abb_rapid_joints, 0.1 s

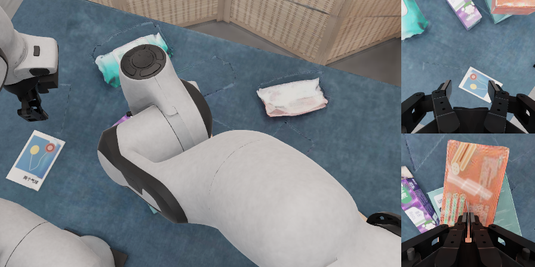R joints 45 4 9 -132 -2 136 63, 311 166 170, 1 -1 -100, -80 -60 0, 3. L joints -6 -45 41 -160 32 119 24, 276 432 228, 0 0 -100, -88 -48 -1, 55. Camera 42 -29 1006, 35 14 -93, 37 -93 0
T_ROB_R: MoveAbsJ [44.5,4.5,9.2,-131.9,-1.6,136.4,62.9], vmax, fine, tool0;
T_ROB_R: g_MoveTo 3.2;
T_ROB_L: MoveAbsJ [-6.4,-45.3,41.1,-160.2,32.3,118.8,24.4], vmax, fine, tool0;
T_ROB_L: g_MoveTo 55.4;

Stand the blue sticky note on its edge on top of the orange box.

T_ROB_R: MoveAbsJ [44.0,4.6,9.4,-131.5,-1.0,135.9,62.0], vmax, fine, tool0;
T_ROB_R: g_MoveTo 0.3;
T_ROB_L: g_MoveTo 55.8;
